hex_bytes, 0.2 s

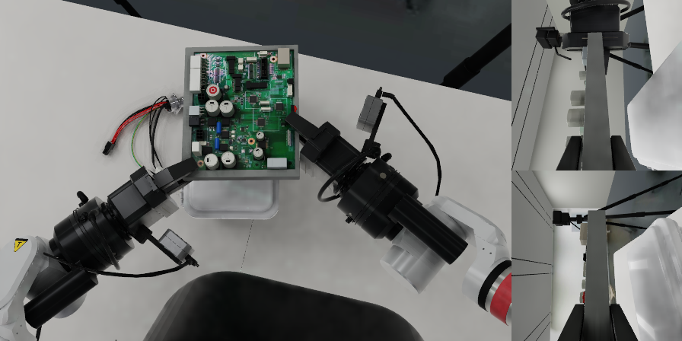R 53 840 215, -75 9 65, 7 100 -5, 22. L -91 845 158, 87 -2 49, 5 100 -4, 25. Camera 1075, 0 98 18, 100 0 0

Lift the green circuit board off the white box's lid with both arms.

7FE803805800800800FFF7F280B8038017F3802FFF
